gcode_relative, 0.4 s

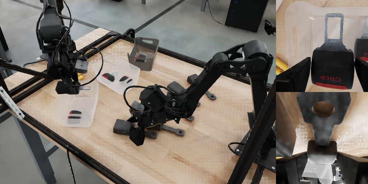R -176 -43 23, -26 74 -63, -93 -37 -5, 50. L -195 189 120, 22 -2 -98, -82 -55 -18, 51. Camera -647 -421 705, 62 44 -65, 58 -82 0

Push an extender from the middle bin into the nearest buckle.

T1 G91 G1 X3.1 Y-1.5 Z19.4 A-0.7 B-0.1 C-1.4 S7.8
T2 G91 G1 X-0.2 Y-0.1 Z1.2 A0.0 B0.0 C0.0 S10.7
